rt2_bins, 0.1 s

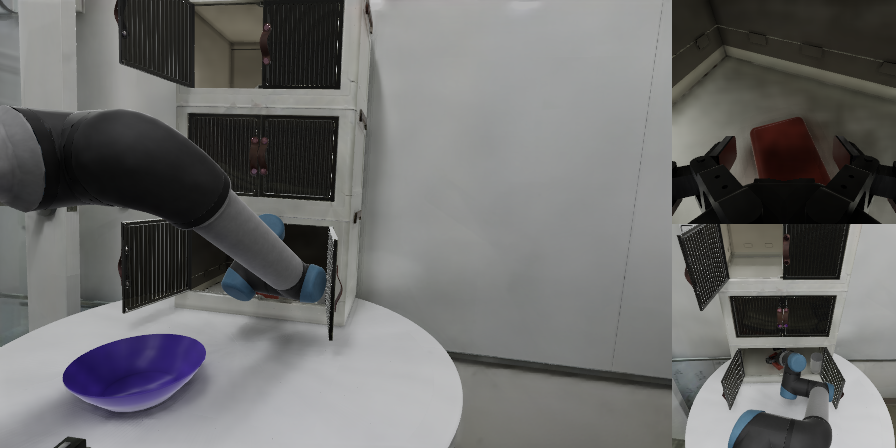R 1004 -6 68, 72 31 -62, 40 -92 0, 85. Camera 45 -376 351, 98 16 -11, 17 -98 5

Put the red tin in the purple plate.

0 131 128 124 125 129 130 0
